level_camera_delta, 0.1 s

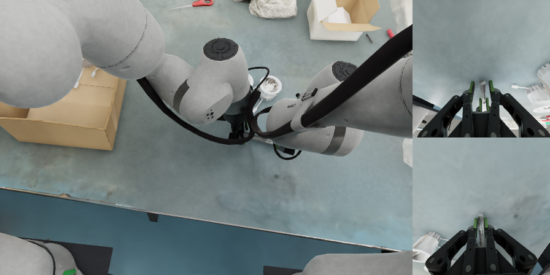R 276 834 378, -10 99 2, -23 0 -97, 15. L 170 834 401, 29 95 -8, 23 1 97, 36. Camera 850, 7 91 42, 100 -8 0

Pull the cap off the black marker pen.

R500500500500500500485 L501501500500500500499
